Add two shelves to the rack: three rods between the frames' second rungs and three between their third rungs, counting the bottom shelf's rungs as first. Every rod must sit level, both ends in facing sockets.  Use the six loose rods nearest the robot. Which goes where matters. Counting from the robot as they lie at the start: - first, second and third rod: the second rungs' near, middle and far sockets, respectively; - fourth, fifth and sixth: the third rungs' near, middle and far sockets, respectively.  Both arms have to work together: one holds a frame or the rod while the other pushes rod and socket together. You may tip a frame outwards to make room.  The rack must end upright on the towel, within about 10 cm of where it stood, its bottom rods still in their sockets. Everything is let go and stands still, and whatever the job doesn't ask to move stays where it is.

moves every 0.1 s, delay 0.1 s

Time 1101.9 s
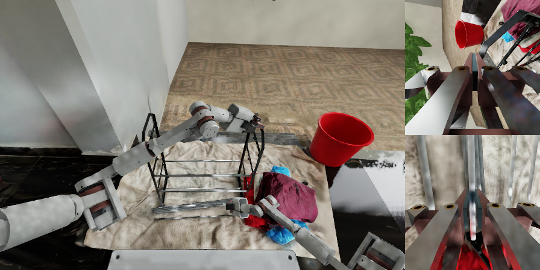C545 R529759372476585548497450587008e599653273 L551627389573555540451583474000e422618316 E500545

R504499500 L499505500
R504499500 L499505500
L499505499
L498504500
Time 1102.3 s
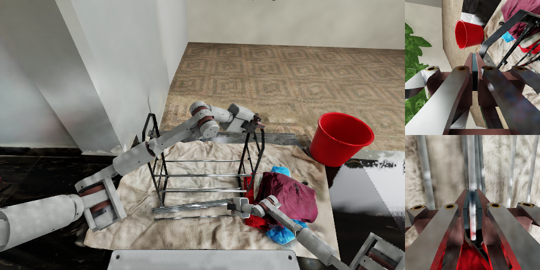C545 R530758372476585548497450587008e600653272 L551627389573555540451583474000e422618316 E500545

L498504500
L498505499
L499505499
L499505500
L499505500
L498504500
L498504500
L499505499
L498505499
L498504500
L499505500
R501500499 L499505500
R502500499 L499505500
R503501500 L498505499
R503500500 L498504499
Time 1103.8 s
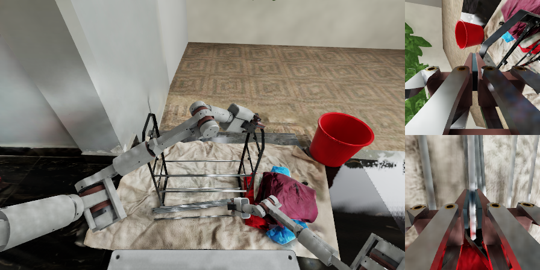C545 R531758372476585548497450587008e601653272 L551627389573555540451583474000e422618316 E500545

R502500500 L499504500
L499505500
L498505499
L498505499
L499504500
L499504500
L499505500
L499505500
L498505499
L498505499
L499504500
L499504500
L498505500
L498505499
L499504499
L499504500
R500501501 L499505500
L498505499
L498505499
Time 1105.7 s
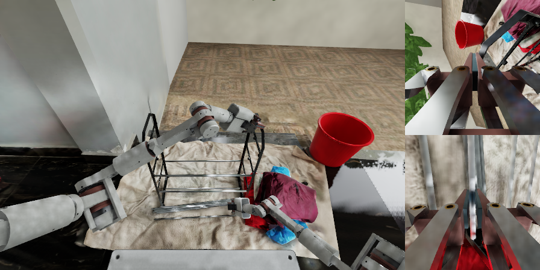C545 R531758372476585548497450587008e601653272 L551627389573555540451583474000e422618316 E500545

L499505500
L499504500
L499505499
L498505499
L498504500
L499505500
L499505499
L498504500
L499504500
L499505500
L498505499
R500499500 L498505499
L499505500
R500499501 L499505500
R500499502 L498504500
L498504499
L499505500
L499505500
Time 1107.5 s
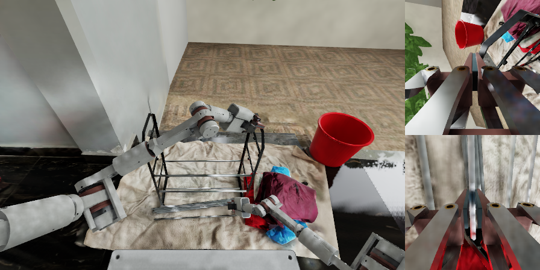C545 R531758373476585548497450587008e601652272 L551627389573555540451583474000e422618316 E500545

L498505499
L498505499
L499504500
L499504500
L498505500
L498505500
L499505499
L499505499
L499504500
L498504500
L498505499
R500501500 L499505500
L499505500
R500501499 L499505499
R500502499 L498504499
L498504500
L499505500
L499505500
L498505500
L498505499
L499505499
L499505500
L498504500
L498504500
L499505499
L499505499
L498505500
L498505500
L499504499
R501500500 L499505500
R502500500 L499505500
R503500500 L499505499
R503500500 L498505500
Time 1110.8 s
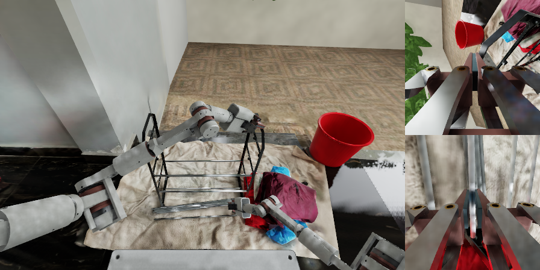C545 R532759372476585548497450587008e601652272 L551627389573555540451583474000e422618316 E500545

L498504500
L498505499
L499505499
L499505500
L499504500
L498504500
L498505499
L498505499
L498505500
L499504500
L499505500
L499505500
L499504499
L498505499
R501500500 L498505500
R502500500 L499505500
R502500501 L499504499
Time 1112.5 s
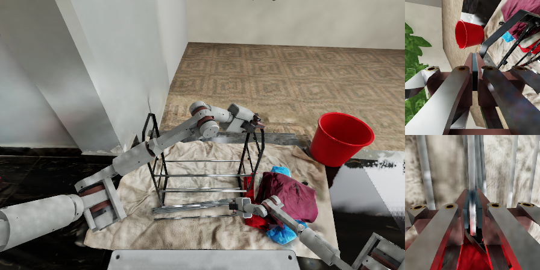C545 R533759373477585548497450587008e602652272 L551627389573555540451583474000e422618316 E500545

L498504499
L498505500
L499505500
L499505500
L499504500
L499504499
L498505499
L498505500
L499505500
L499505500
L498505500
L498505499
L498504499
L499504500
L499505500
L498505500
L500501500
L502497501
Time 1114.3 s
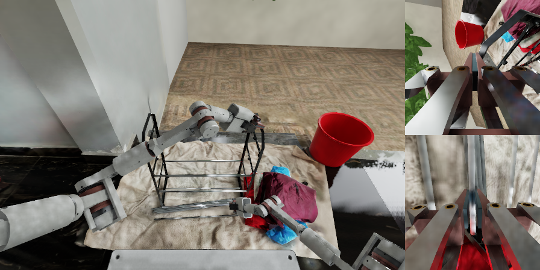C545 R533759373476585548497450587008e602652272 L551627389573556540451583474000e422617317 E500545

L502496502
L503494502
L502490502
L500487501
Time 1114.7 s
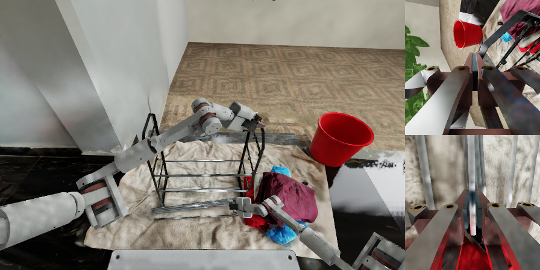C545 R533759373476585548497450587008e602652272 L551627389571558540449582473000e423616318 E500545

L500485500
L500489500
L496491499500500499518
L491492497500500500518
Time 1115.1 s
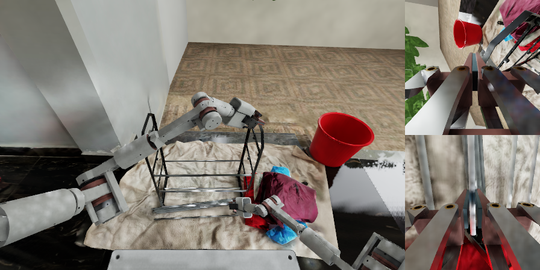C545 R533759373476585548497450587008e602652273 L551622389572557540449582473002e423614319 E500545

L489492497500500500516
L489491497
L488492497
L493495498
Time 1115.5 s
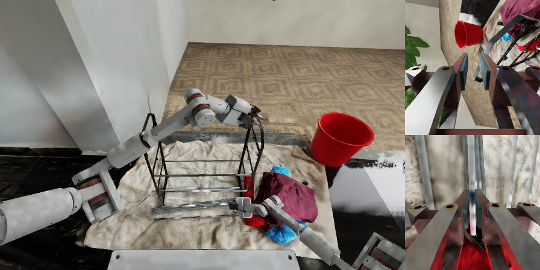C545 R533759373476585548497450587008e602652273 L546619387572558539449582473018e420614320 E500545

L498498500
hold
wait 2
L494508500499499500500e495504498
L478529500496496500500e480516493
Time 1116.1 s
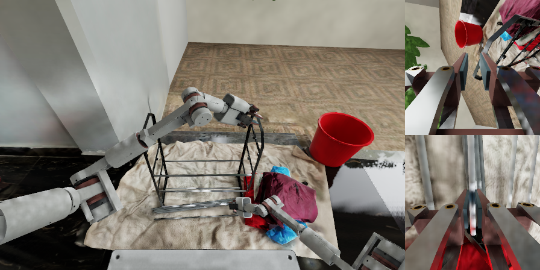C545 R533759373476585548497450587008e602652272 L545619388572557540449582473018e416617318 E500545

L456557498491492500500e461529484
L435582490488490501500e443539473
L421598476485488501500e429543461
L412606458483488502500e420540451
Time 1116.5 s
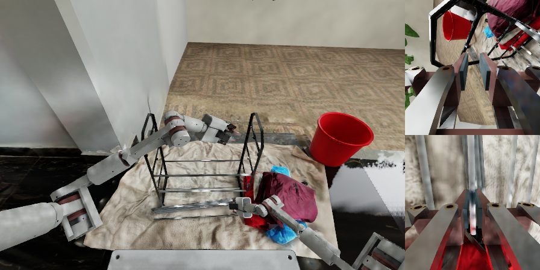C545 R533759373476585548497450587008e602652273 L520650383566564540455575452018e396628308 E500545

L408606441482489503500e416532442
L410597426481489503500e417520438
L416584417481490504500e422508438
L426567415483493504500e432497444
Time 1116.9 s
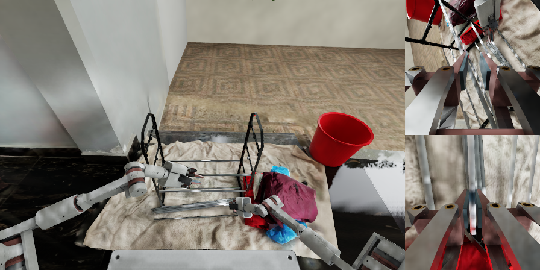C545 R533759373476585548497450587008e602652273 L483689355557576531463557427018e364638286 E500545

L439548423485494503500e443491453
L454532439488496503500e459489465
L474517463493498502500e476492480
L490507485e491496492
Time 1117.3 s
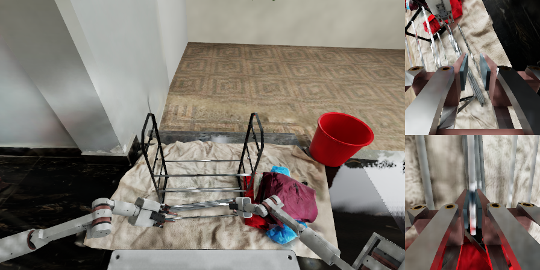C545 R532759373476585548496450587008e602652273 L463704329552583521467542416018e345636270 E500545

L498501497
hold
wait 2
L500505504500499500500e502501499
L498516515501495501500e507505501
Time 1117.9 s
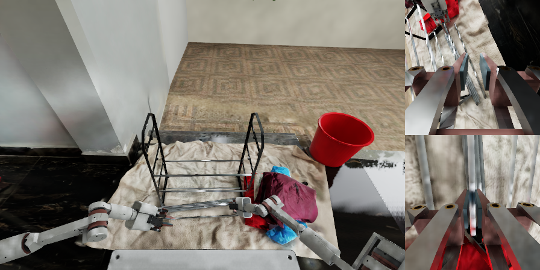C545 R533759373476585548497450587008e602652273 L463705329553582521467542416018e345636269 E500545

L496529528501490502500e513509502
L494540537502487503500e519512504
L492548543502485503500e524514505
L491552543502484503500e527515506
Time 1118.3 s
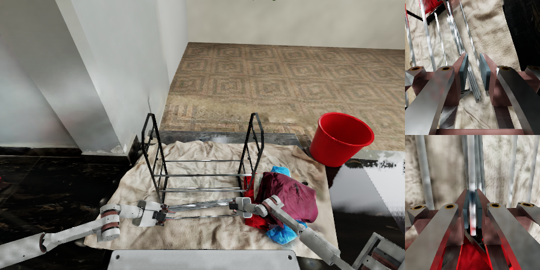C545 R533759373476585548497450587008e602652273 L460721344545584532482543412018e352640270 E500545

L491551540503485503500e529514506
L491548535503487503500e529513506
L492544528502489503500e528511506
L494537520501492502500e524509505
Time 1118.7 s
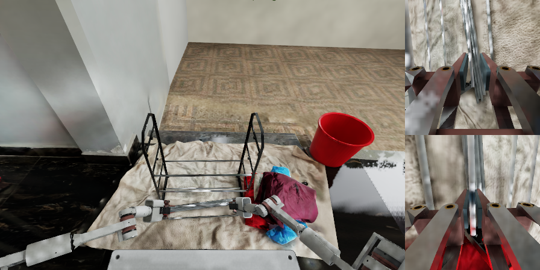C545 R533759373476585548497450587008e602652273 L456742359533584543498547411018e362645273 E500545

L496527514501494501500e518506504
L498516508501496501500e511503502
L500506502e505501501
hold
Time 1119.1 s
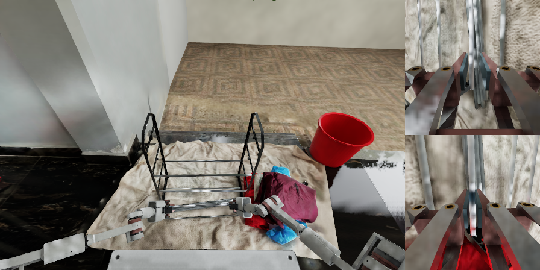C545 R533759373476585548497450587008e602652273 L455749363529584546504548412018e368647274 E500545

hold
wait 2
L500501502
L501502503
L502503503
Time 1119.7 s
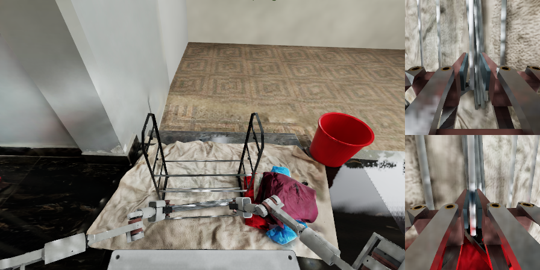C545 R533759373476585548497450587008e602652273 L455750364529584547503548412018e370648273 E500545

L501503503500500501500e516512484
L501502503e519514480
L503504500499498500500
L502502500
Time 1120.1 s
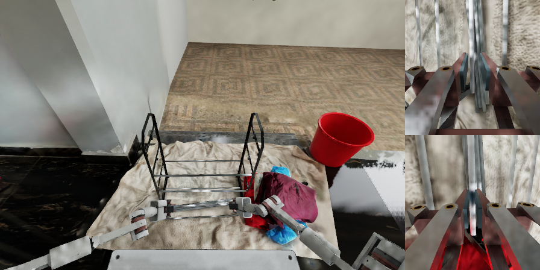C545 R533759373476585548497450587008e602652273 L456751365528584546503547412018e375650270 E500545

L501501501
L501502502500499501500e511506492
L501503503e514507490
L503503501
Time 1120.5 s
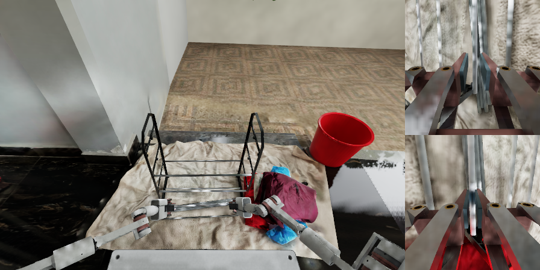C545 R533759373476585548497450587008e602652273 L457751366527584547504548412018e378652268 E500545

L502503501501500501500
L501503502
L502503501
hold
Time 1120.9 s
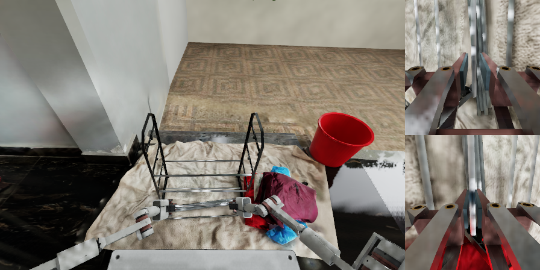C545 R533759373476585548497450587008e602652273 L457753366526584547503548412018e380653267 E500545

hold
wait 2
L500501501
L501502502
L501503503
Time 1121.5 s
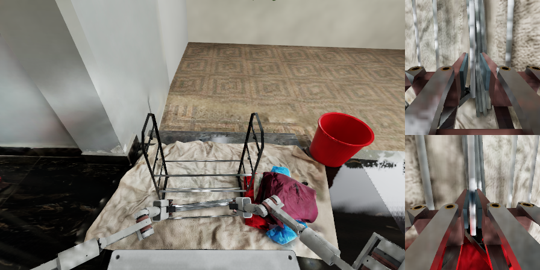C545 R533759373476585548497450587008e602652273 L457753367526584547503548412018e381653267 E500545

L501503503
L501502502
L501503501e507502497
L501503502e508502497
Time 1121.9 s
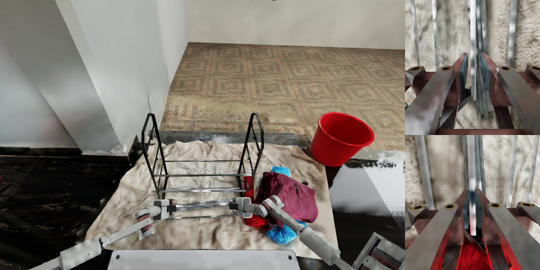C545 R533759373476585548497450587008e602652273 L457754368526584548503549413018e382653268 E500545

L501503502
L501503502
L501503502
hold
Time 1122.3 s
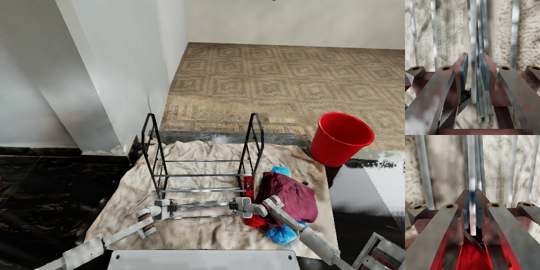C545 R533759373476585548497450587008e602652273 L458756368526584547504548412018e384653268 E500545

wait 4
L500501500
L500501500500499500495
L500500500500499500495
L501500500500500500495
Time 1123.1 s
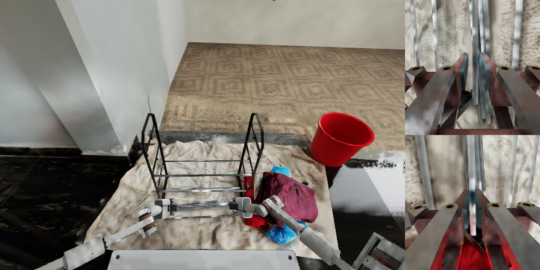C545 R533759373476585548497450587008e602652273 L458755369526584548504549413014e385653268 E500545

L500501500500500500495
L500500500500500500495
L500500500499500500495
L500500500500500500495
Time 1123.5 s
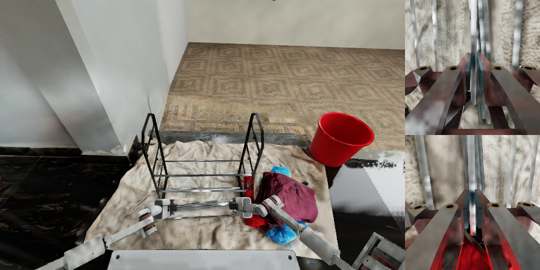C545 R533759373476585548497450587008e602652273 L458756369526584547504548412008e385653268 E500545

L500500501500500500495
L500501499500500500495
L500500500500500500508
hold
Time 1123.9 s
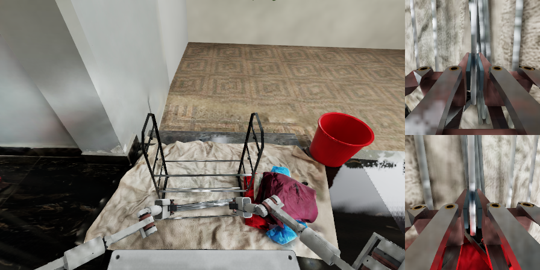C545 R533759373476584548497450587008e602652273 L458756369526584548504548413008e385653268 E500545

hold
hold
hold
R500500500500500500514
R500500500500500500508
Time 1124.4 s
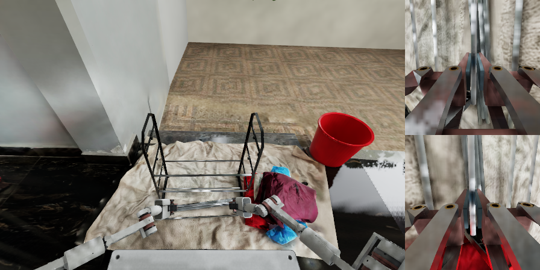C545 R533759373476584548497450587009e602652273 L458756369526584547504548412008e385653268 E500545

R500500500500500500506
hold
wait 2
R501496498
R502492495
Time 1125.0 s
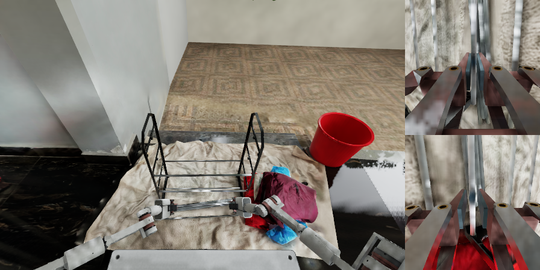C545 R533758373476585548496450587016e603652272 L458756369526584547504548412008e385653268 E500545

R503490493500500500484
R504490491500500500484
R504490491500500500494
R503494495
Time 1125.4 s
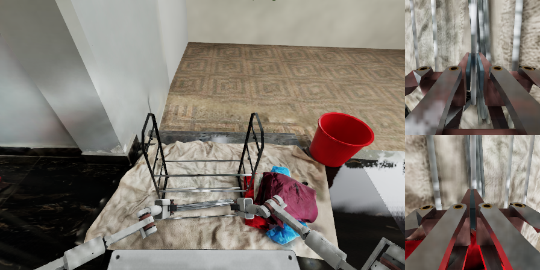C545 R534754369476585548496450587000e607653269 L458756369526584547504548412008e385653268 E500545

R503494494
R503492491
R504491490
R504491490
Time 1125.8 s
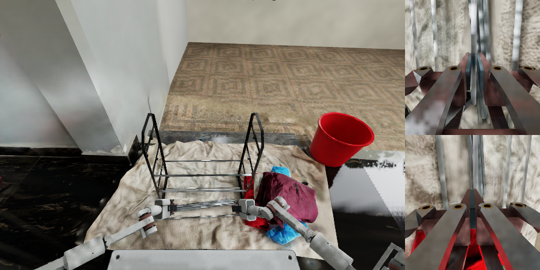C545 R535751366476585548496450587000e610653266 L458756369526584547504548412008e385653268 E500545

R502494494
R501498498
hold
hold
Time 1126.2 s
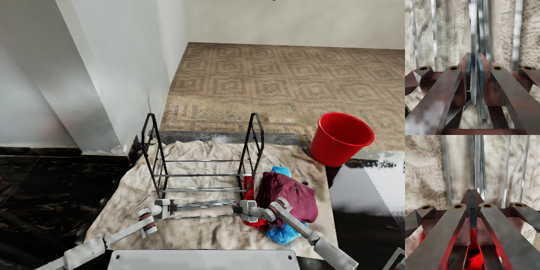C545 R536749364476585548496450587000e612653265 L458756369526584547504548412008e385653268 E500545

hold
R496494498499499501500e502499502
R484479492498497502500e507497505
R472461482497494502500e512494510
R465448469495490502500e517491513
R466444455494487502500e520490514
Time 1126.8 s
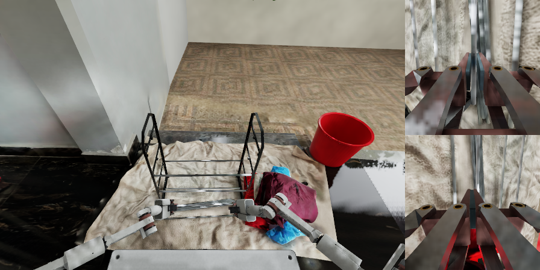C545 R525735355470587540490456589000e616651267 L458756369526584547504548412008e385653268 E500545

R472446444494486500500e520489513
R482454440494486498500e518489512
R490465448495488498500e515491510
R497480466497493499500e510494506
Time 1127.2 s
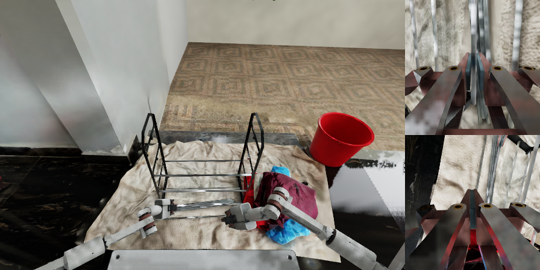C545 R516716331465590525472465589000e623647272 L458756369526584547504548412008e385653268 E500545

R499492487e504497502
R501499498
hold
hold
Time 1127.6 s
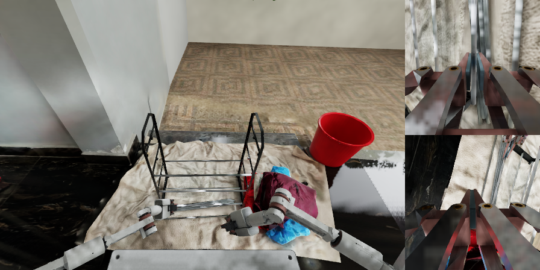C545 R516713327464590523470465589000e623645275 L458756369526584547504548412008e385653268 E500545

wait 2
R492492512502499501500e493499508
R470471543507495503500e478496528
R441440578514490506500e459489552
R417408599519485509500e443477569
R446437560512491506500e463483544
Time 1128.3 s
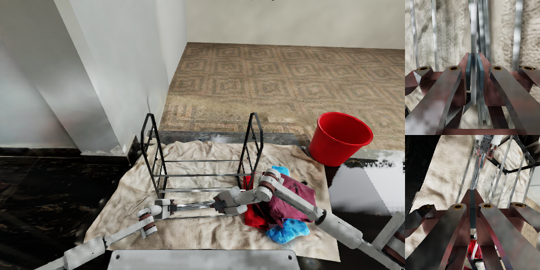C545 R495691355454582533461448576000e611641290 L458756369526584547504548412008e385653268 E500545

R440423557514490506500e458474545
R412384570521482507500e438456561
R438413546514489506500e457467541
R443417530513490505500e459465532
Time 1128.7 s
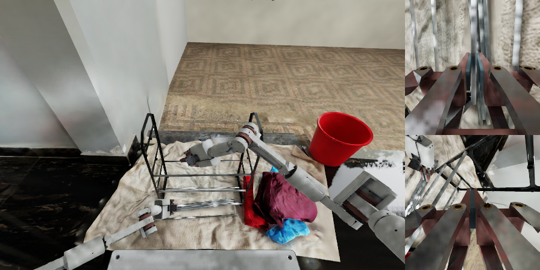C545 R467655378440569540455429555000e590627311 L457756369525584548504548413008e385653268 E500545

R428395530518485504500e448452537
R428393519518486505500e449450532
R457436506510492503500e469469517
R484476501504497501500e488487506
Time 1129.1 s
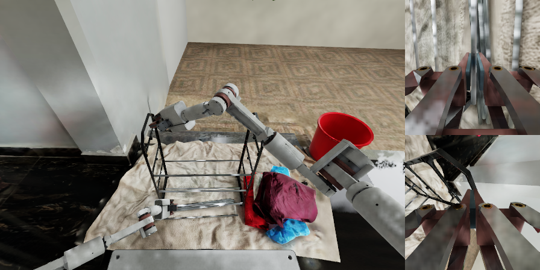C545 R443619386430557543452418530000e575613321 L457756369526584548504548412008e385653268 E500545

R497495500
hold
hold
hold
